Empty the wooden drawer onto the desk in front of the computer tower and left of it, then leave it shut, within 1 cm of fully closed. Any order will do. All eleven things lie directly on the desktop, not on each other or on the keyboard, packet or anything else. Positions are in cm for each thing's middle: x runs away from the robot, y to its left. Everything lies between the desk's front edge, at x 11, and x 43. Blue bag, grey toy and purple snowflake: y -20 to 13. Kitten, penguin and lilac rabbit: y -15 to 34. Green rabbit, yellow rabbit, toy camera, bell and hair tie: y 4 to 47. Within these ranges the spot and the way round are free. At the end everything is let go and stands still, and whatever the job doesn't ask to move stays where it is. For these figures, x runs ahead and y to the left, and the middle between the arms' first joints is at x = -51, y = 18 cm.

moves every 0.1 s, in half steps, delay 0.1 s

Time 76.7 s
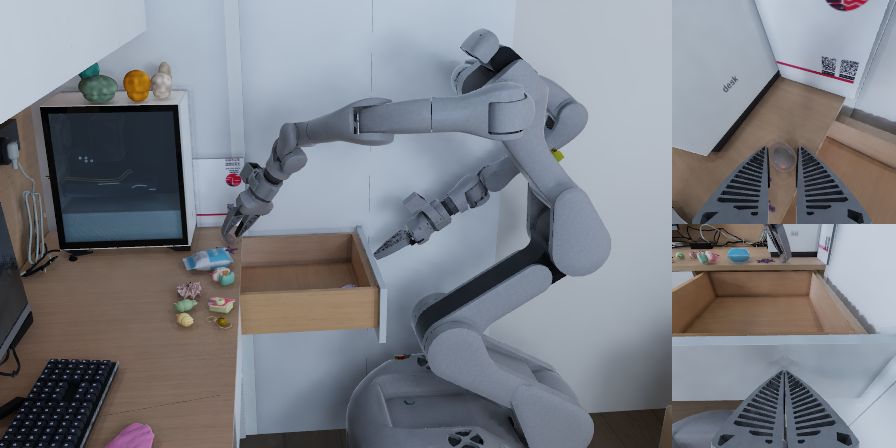C520 R533710748418557493492500600000e667605744 L427690738447579531575525562037e524578660

hold
hold
hold
hold
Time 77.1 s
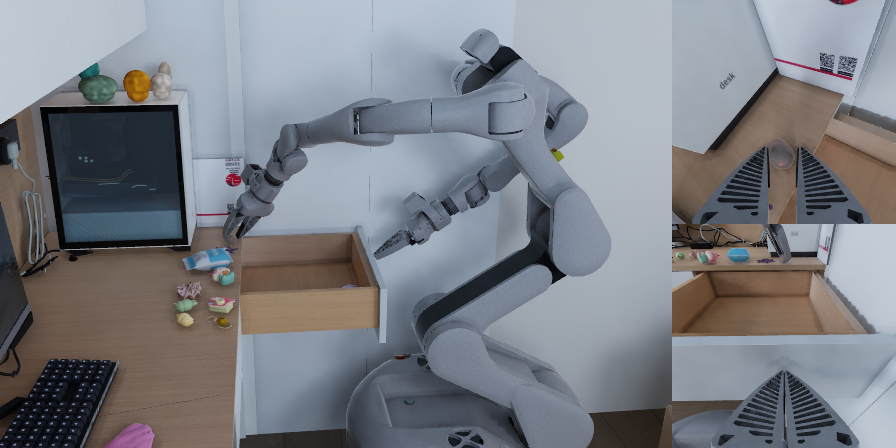C520 R533710748418557493492500600000e667605744 L428690738448579532575525562037e524579660

hold
hold
hold
L521478490
L542458478
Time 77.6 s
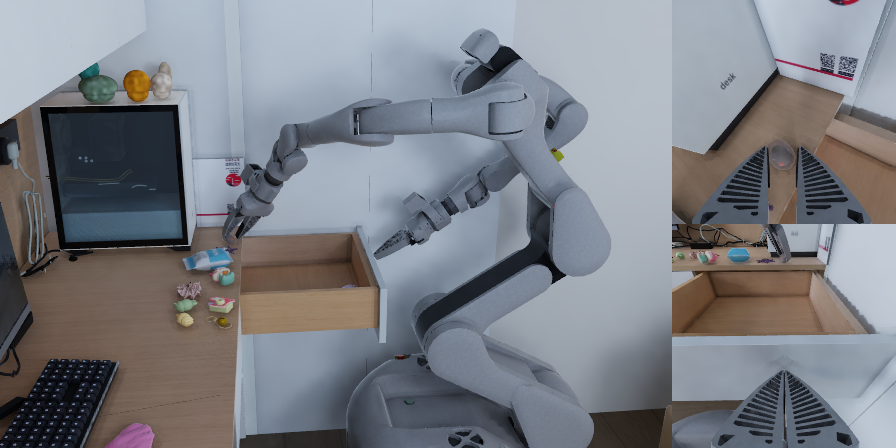C520 R533710748418557493492500600000e667605744 L429689738447579532575525562037e523577655

L578462457497510492500
L604476442493520485500
L615494437494528479500e494468391
L618508441494532477500e499482403
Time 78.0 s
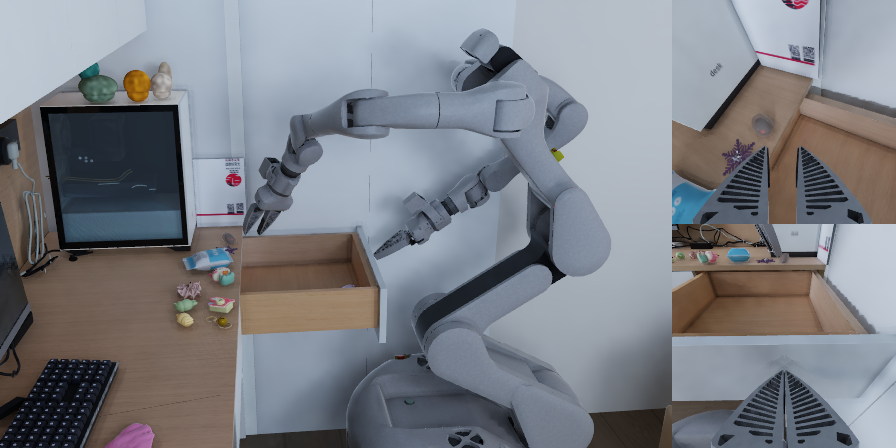C520 R533710748418557493492500600000e667605744 L450684730460584536584519550037e521570638

L619530437494534475500
L622536441496538476500
L616538443500538478500
L615538451504538476500
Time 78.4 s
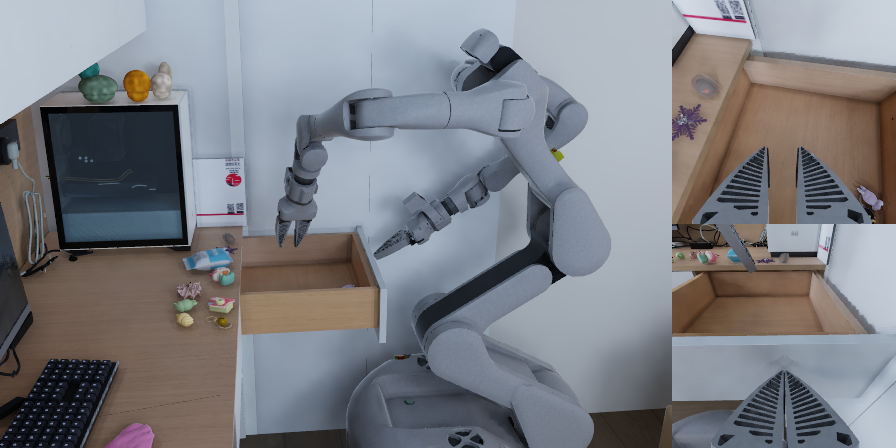C520 R533710748418557493492500600000e667605744 L476692718486590541597504525037e522568623

L613542455506536478500e510526439
L613542457508534481500e512538439
L615552457508524483500
L604550460507518487500
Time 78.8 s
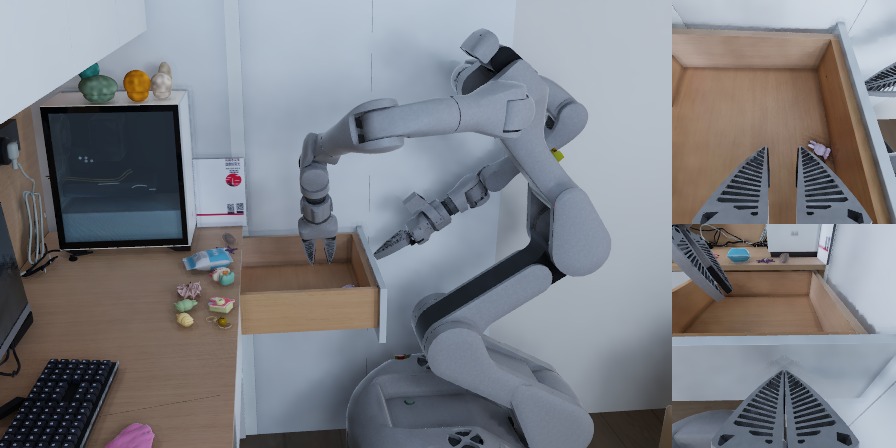C520 R533710748418557493492500600000e667605744 L496700710506589545600492503037e523572613

L581538474505510492500
L558528481
L531514491
L512504497e505510488
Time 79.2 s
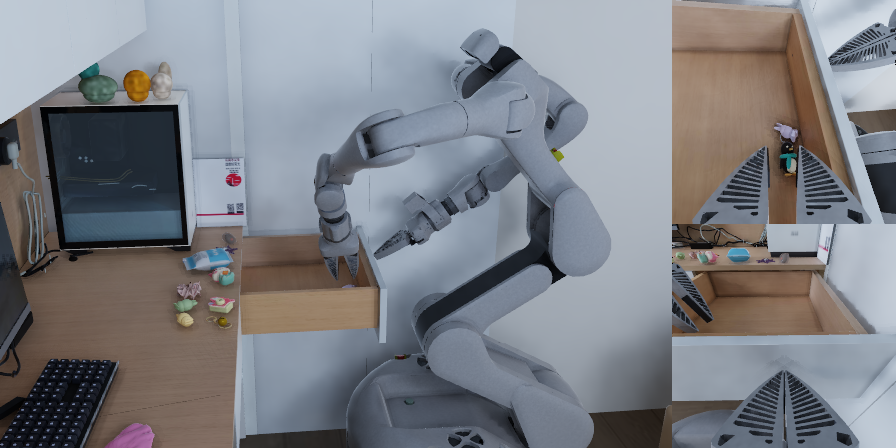C520 R533710748418557493492500600000e667605744 L510707705513588546599487497037e525576606

hold
L502502498
L502502496
hold
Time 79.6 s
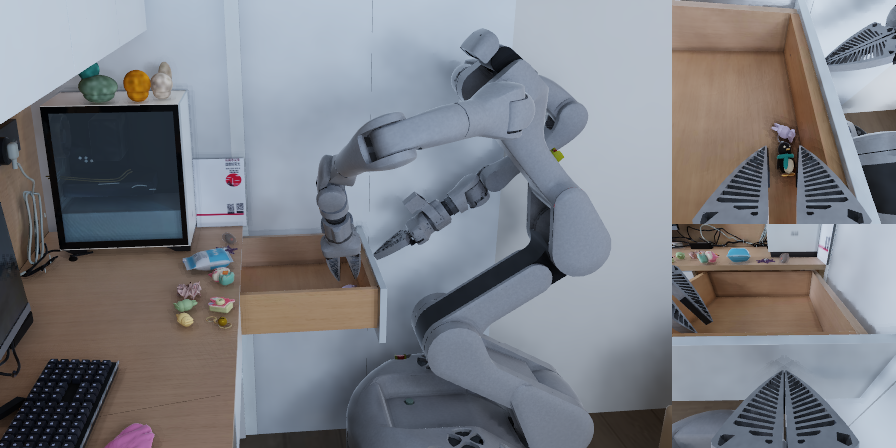C520 R533710748418557493492500600000e667605744 L511707705513587547599487496037e526577605

hold
L504510498
L510520499500504500500
L512534499
L512540505500506500500
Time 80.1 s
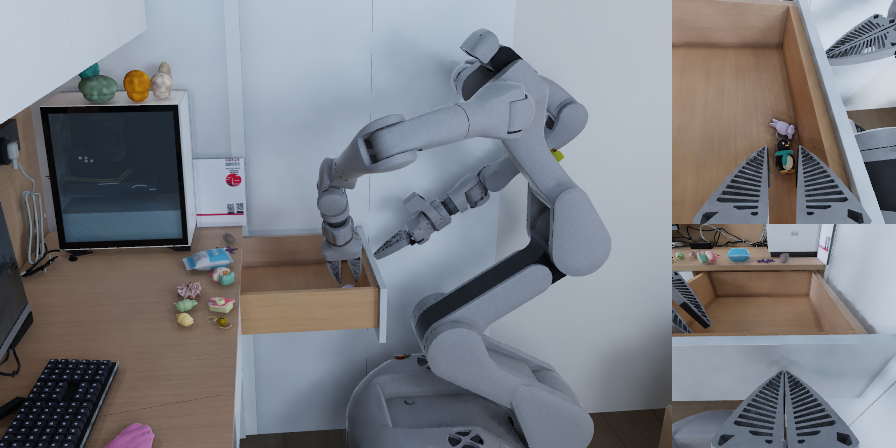C520 R533710748418557493492500600000e667605744 L512711704513588546599487495037e526580606

L508546505
L505546507
L506536505
L505524507e502528500
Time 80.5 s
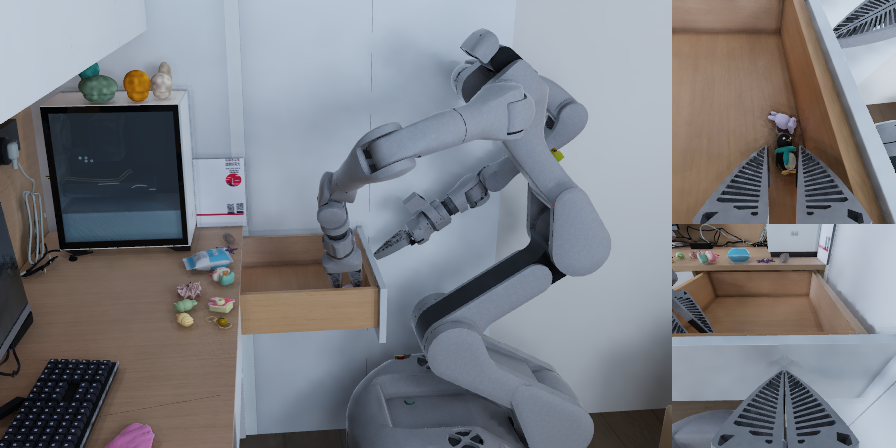C520 R533710748418557493492500600000e667605744 L513720703514588545599487493037e525584608

L503510506502500498463e502518496
L506506501500500498463
L502504498500500500474
L502504498500500500474
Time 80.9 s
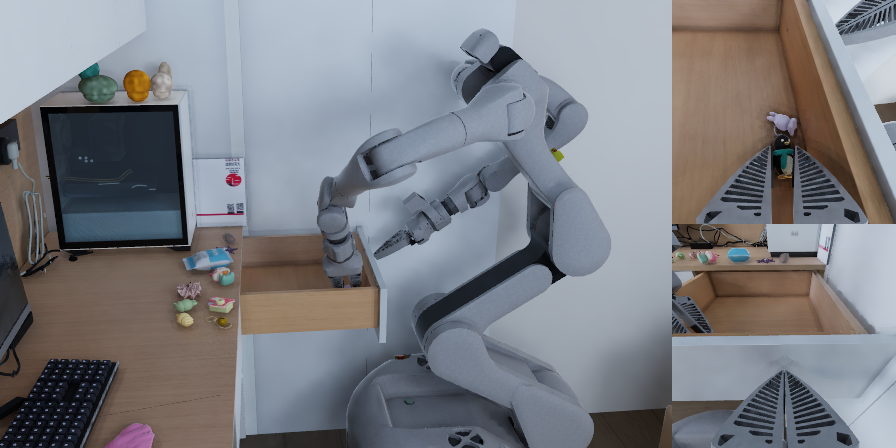C520 R533710748418557493492500600000e667605744 L513721705515588546599487493027e525587608

L502502498500500500474
L501500488
L500500476
L497488468
L493476465
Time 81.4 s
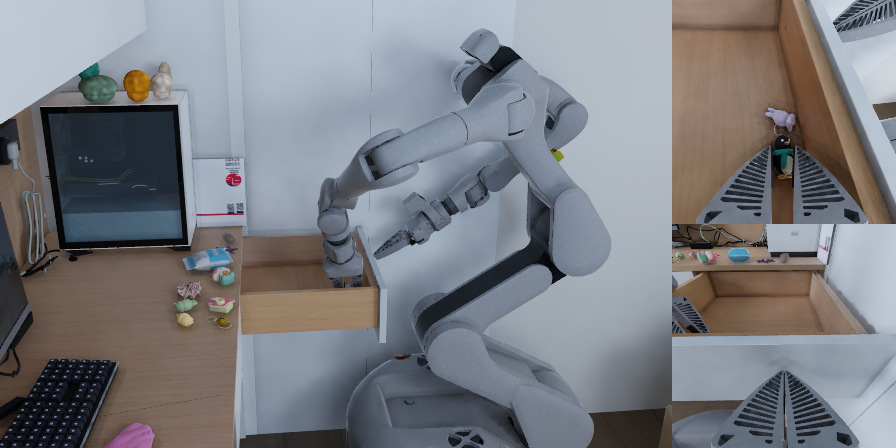C520 R533710748418557493492500600000e667605744 L514721701515588546599487493027e526585605

L492444477
L491422485
L492412495
L492414499e517460471
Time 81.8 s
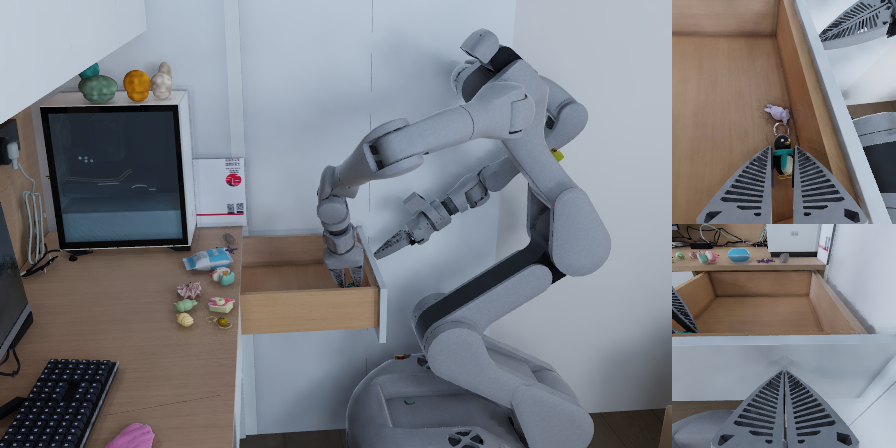C520 R533710748418557493492500600000e667605744 L513708697515588546599487493027e528579600

L494446499e512480479
L498484496
hold
hold
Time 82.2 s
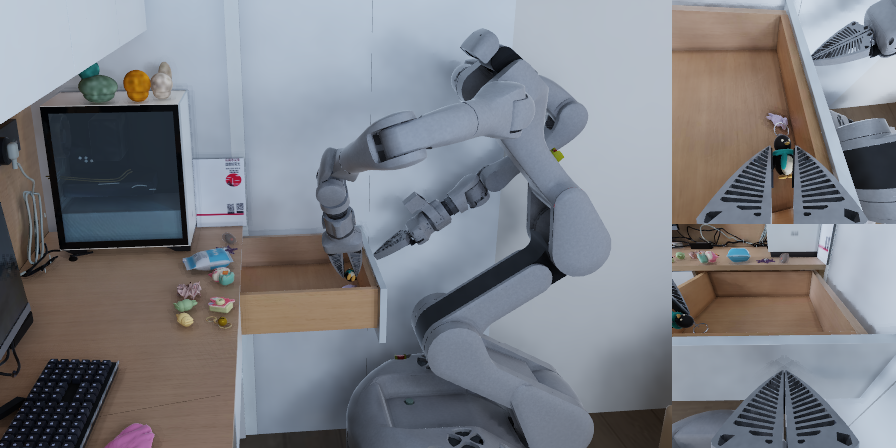C520 R533710748418557493492500600000e667605744 L513702697515588546599487493027e530574597

hold
L476474494
L455452488
L410436479496484502490
L382432473492472503490
L371438465487462505490
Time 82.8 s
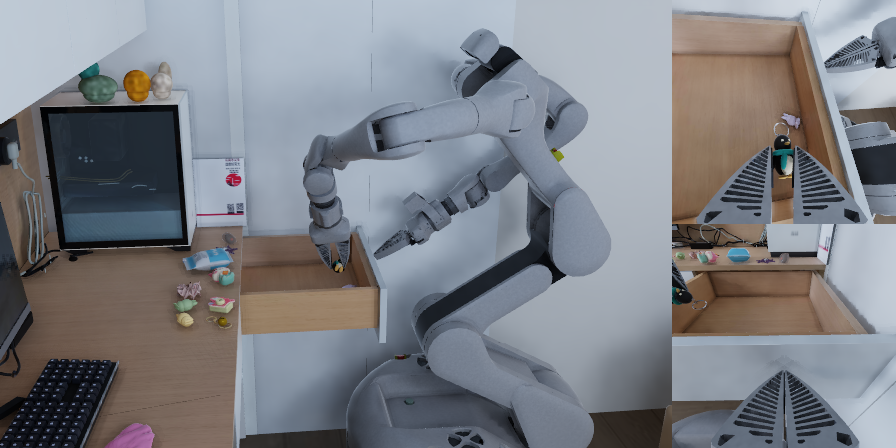C520 R533710748418557493492500600000e667605744 L498691693510589545599487503027e530569598

L371444465487454507490e497488506
L369452463489448509490e498504504
L381468458489446505490
L379472460493444505490
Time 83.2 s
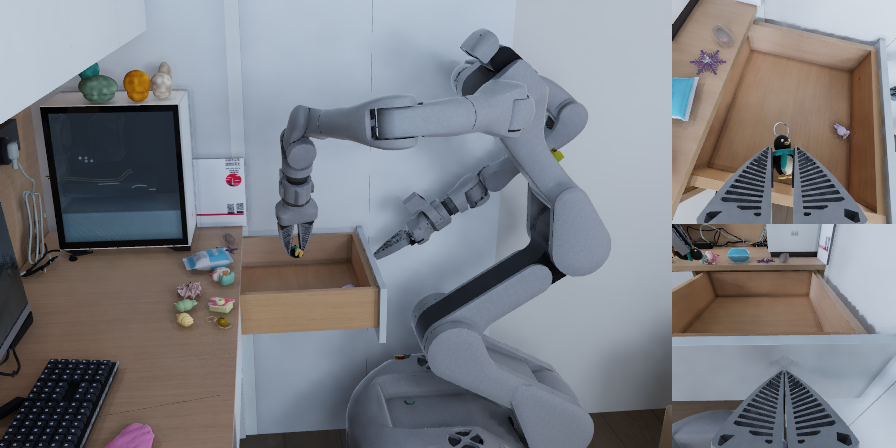C520 R533710748418557493492500600000e667605744 L470679685490592537592494539027e530566600

L373470466497442510490
L373482462499444510490
L373488464503446510490
L371500465507448511490
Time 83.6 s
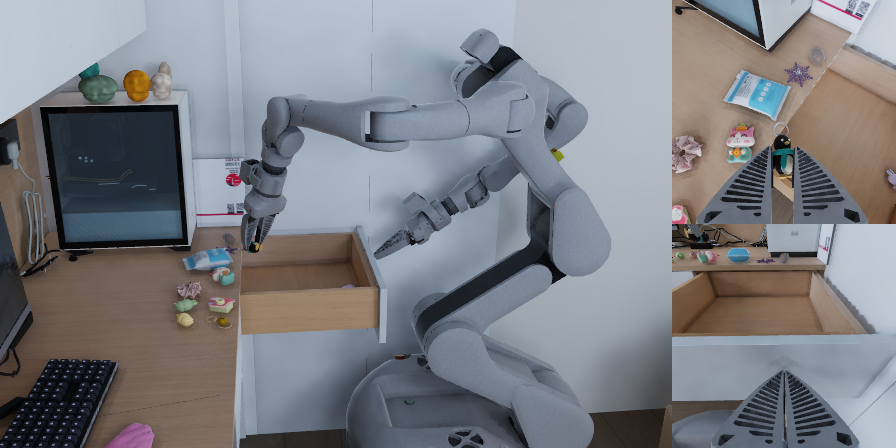C520 R533710748418557493492500600000e667605744 L446674678471591530572501569027e527568604

L369508467509452511490
L382532473509460511490
L393548480509468511490
L431562489506482505490
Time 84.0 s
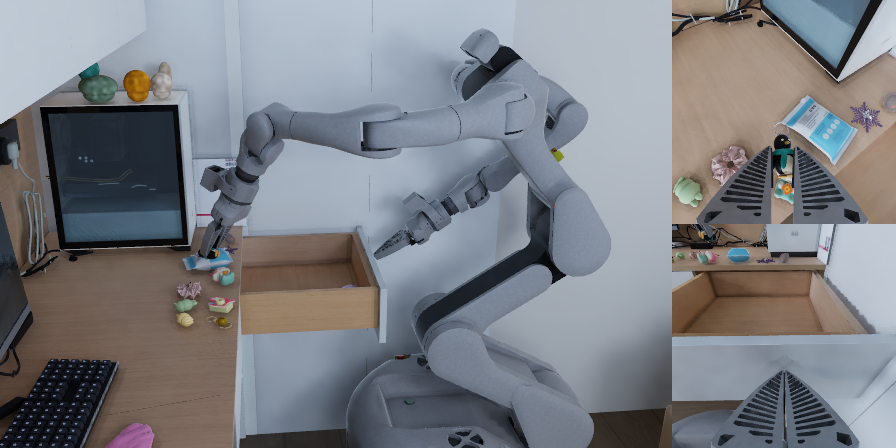C520 R533710748418557493492500600000e667605744 L418678670454586522544501590027e524574612

L460568498502494502490e487544547
L483550504e493536527
L499542508
L499522506502500500518
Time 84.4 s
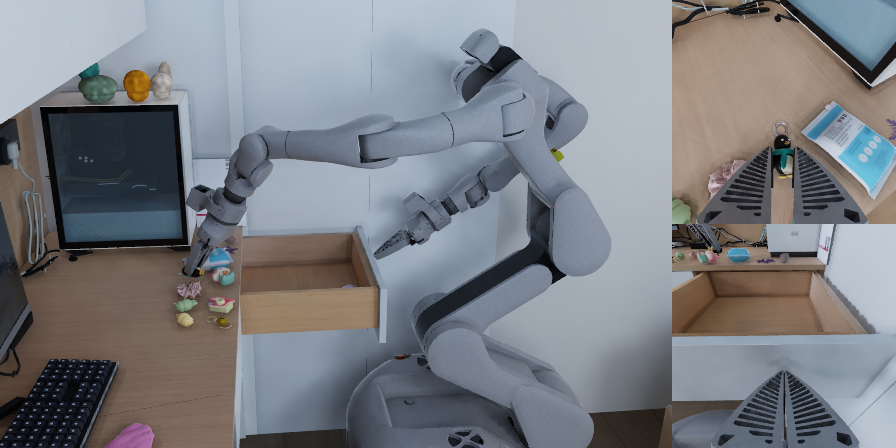C520 R533710748418557493492500600000e667605744 L413688669453586521542501591027e522580618

L498510504502500500518
L498504504500500500517
hold
L498500504
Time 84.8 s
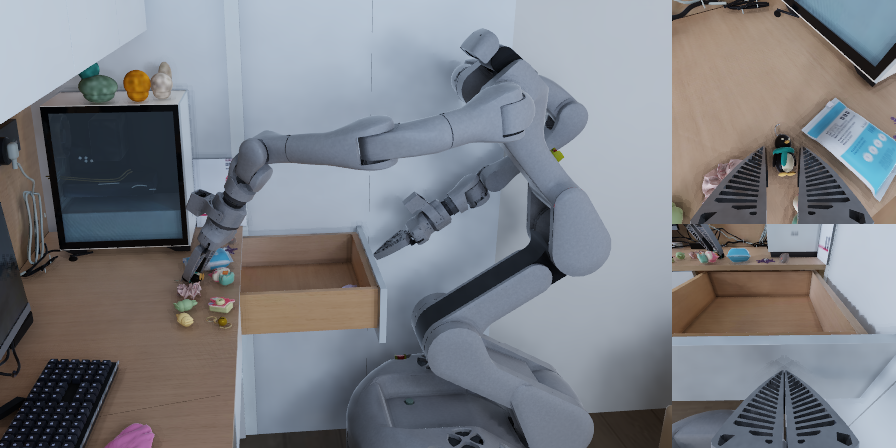C520 R533710748418557493492500600000e667605744 L413689669453586521542500591042e521581619

hold
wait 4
L522472500
L546444500
L593448515501500492496
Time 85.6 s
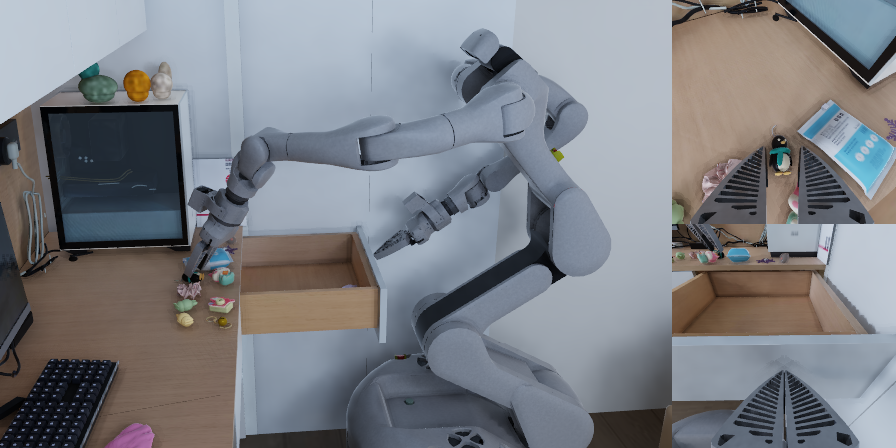C520 R533710748418557493492500600000e667605744 L416684671452585521542501591042e523581614

L624460528498498484500
L640490546496500478500
L640508554496502478500e508524485
L639522560496502476500e500520502
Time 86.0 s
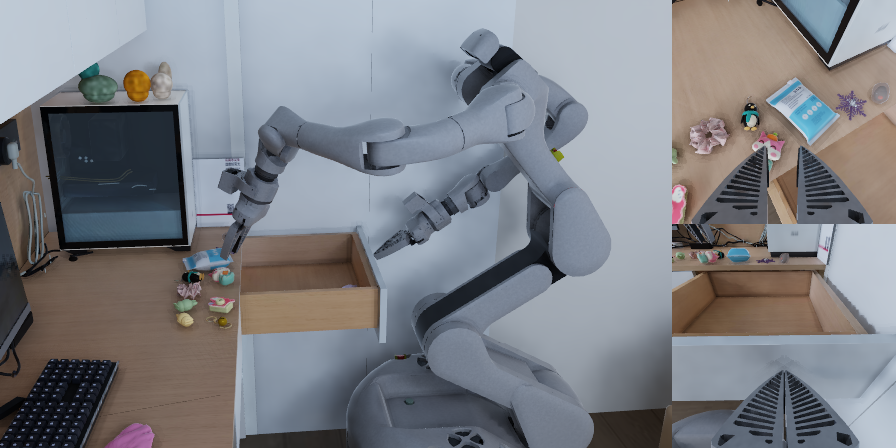C520 R533710748418557493492500600000e667605744 L439679678461590519540497592039e526581606

L639534564497500474500
L630536569497498474500
L628538573499500472500
L616530571498500476500
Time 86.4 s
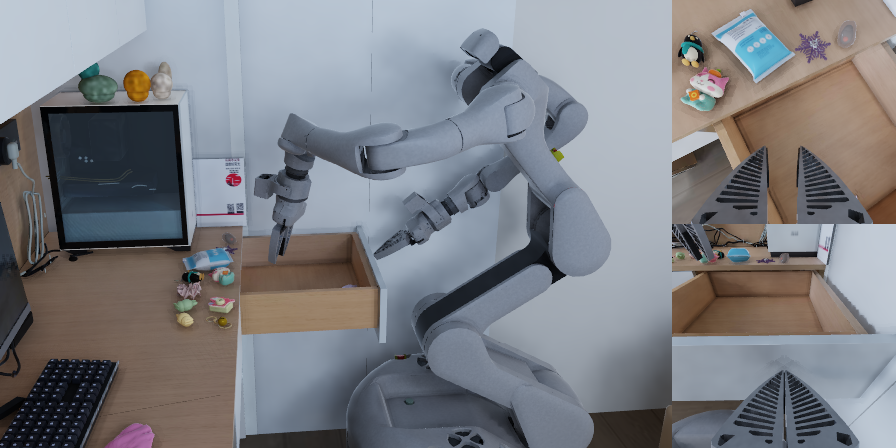C520 R533710748418557493492500600000e667605744 L471688692484597517538491592039e524582611

L612530573496498478500e482460563
L613538575496500480500e483476569
L609540577498500482500
L610548573500500484500
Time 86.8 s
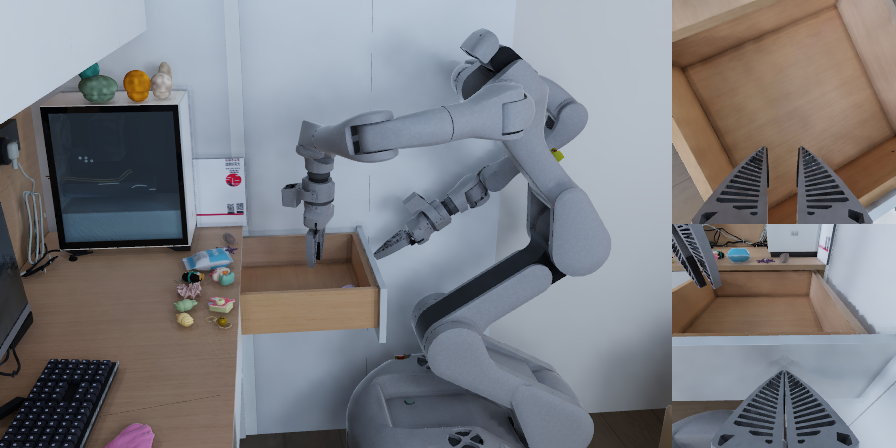C520 R533710748418557493492500600000e667605744 L494697706499599514535488593039e521578623

L610558567499500486500e494522558
L588554551499500492500e497514550
L557542538
L526520521
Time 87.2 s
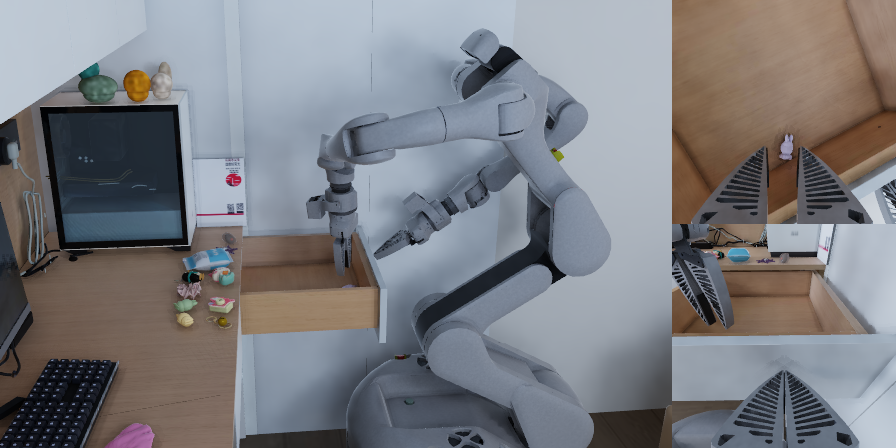C520 R533710748418557493492500600000e667605744 L510707715504599513534487593039e520582631

L513508507e499498510
L504500502e499492506
L500496502
L502496504
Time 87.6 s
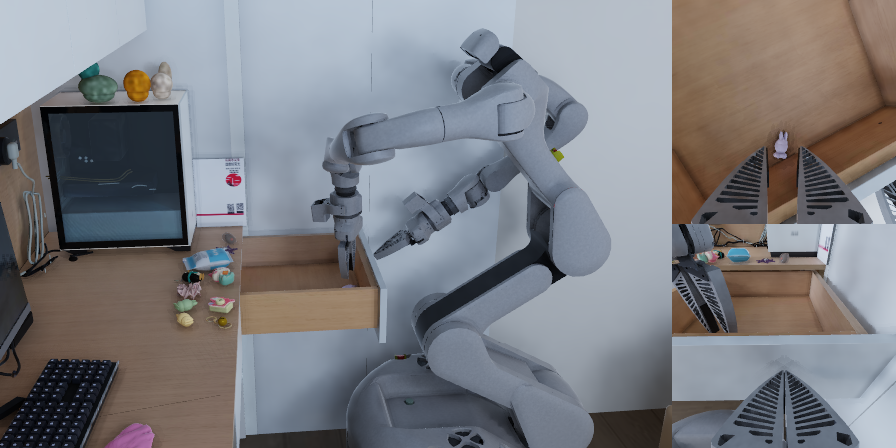C520 R533710748418557493492500600000e667605744 L512709716504599513534487593039e520582633

L502498504
hold
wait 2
L502528502488500503500
L506558503475500508500
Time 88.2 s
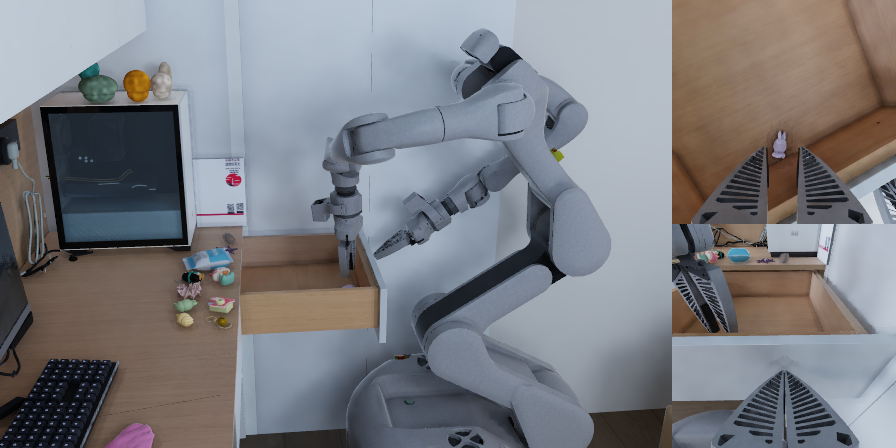C520 R533710748418557493492500600000e667605744 L511710716503599510534490594039e520583637

L512566505479502506500
L509552511492502503500e512506567
L504540502e508494545
L496520504
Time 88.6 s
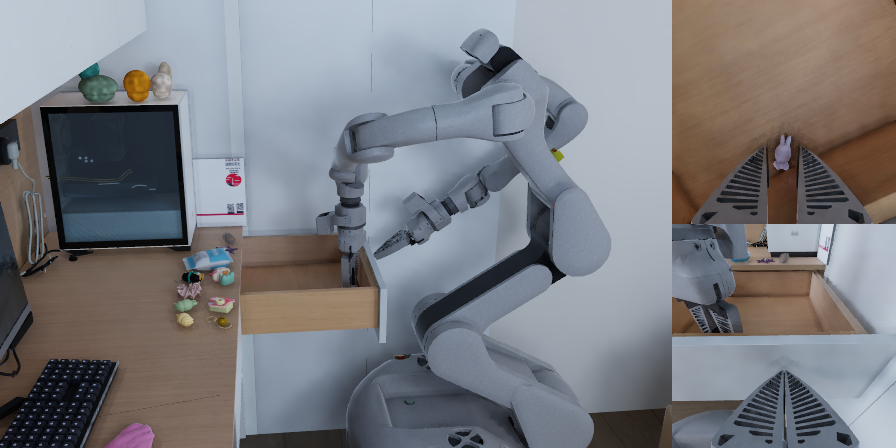C520 R533710748418557493492500600000e667605744 L514722717501600500535499594039e521585649

L494508501500500502461
L498504500498500502461
L498504500498500502482
L498504498500500500487
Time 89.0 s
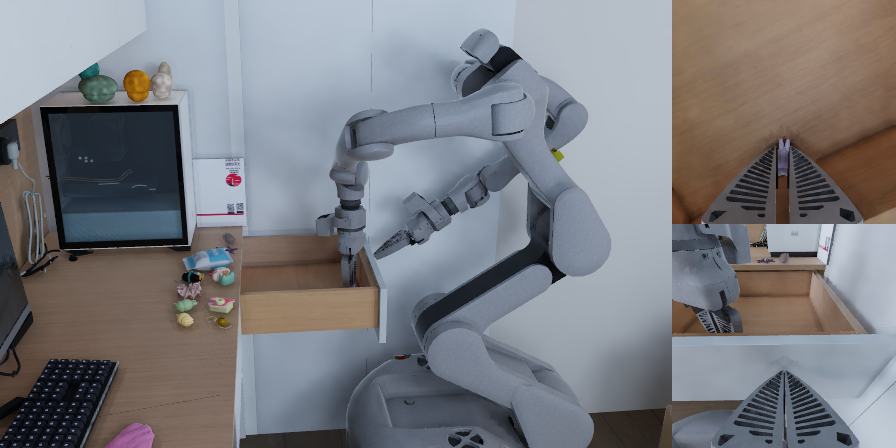C520 R533710748418557493492500600000e667605744 L513723717500600500535500594013e522585651

L500504496500500500487
L500504496500500500488
L500488498
L498472498
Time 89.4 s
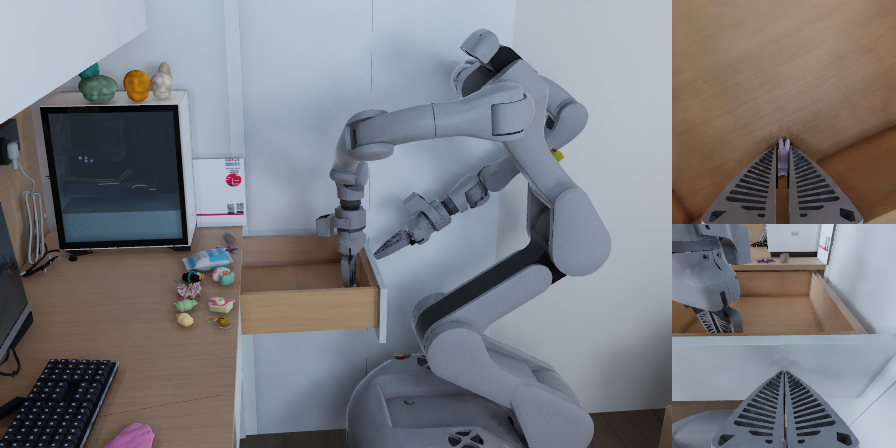C520 R533710748418557493492500600000e667605744 L514722717501600500535500594013e522583651

L494442499e496450496
L492424499e499432494
L482414498
L480414498
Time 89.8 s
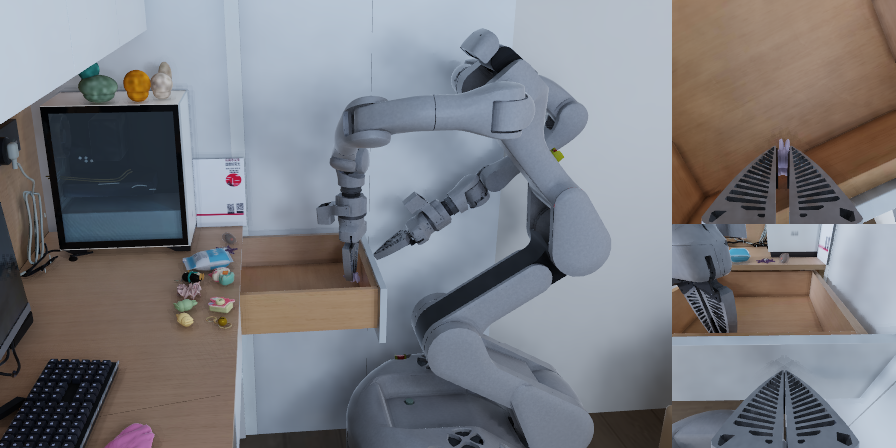C520 R533710748418557493492500600000e667605744 L513709717501600500535499594013e521575649

L486450497
L494482497
hold
hold
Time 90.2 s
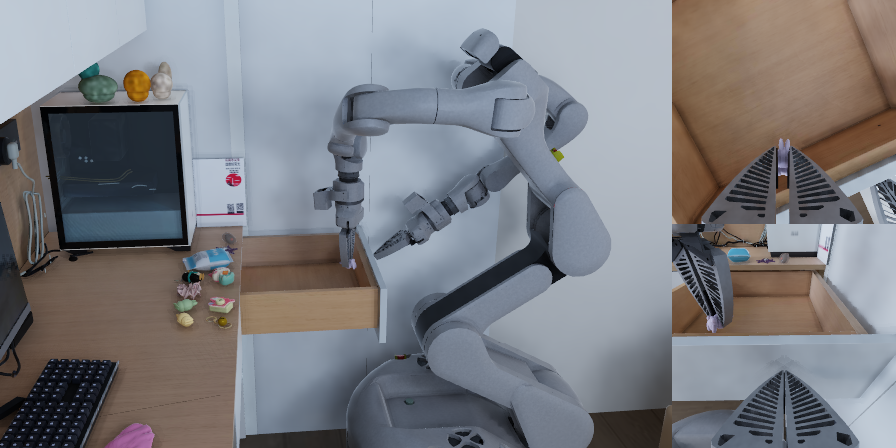C520 R533710748418557493492500600000e667605744 L512703717500600500534500594013e521569646

hold
L478476482
L455456468
L415446442500496504490
L391446423501494508490e504446456
L378452412503490510490e507448452
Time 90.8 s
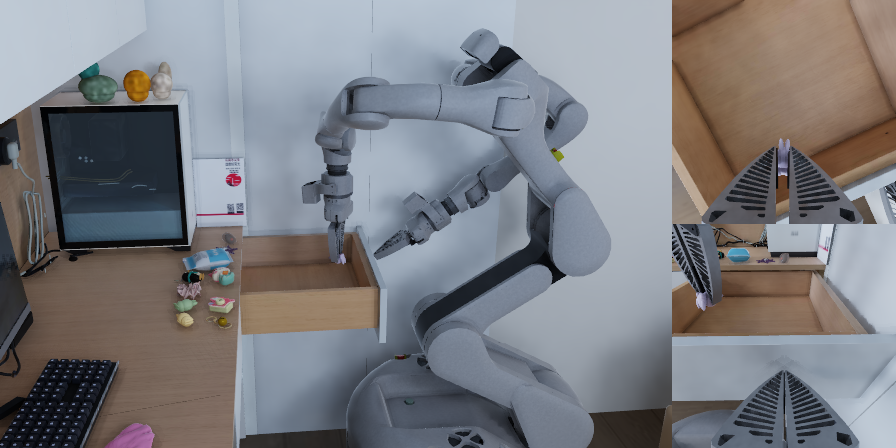C520 R533710748418557493492500600000e667605744 L499695706499600500533500594013e522563640

L376452410503490514490
L378460406503490514490
L383466404503490512490
L381470398503490512490
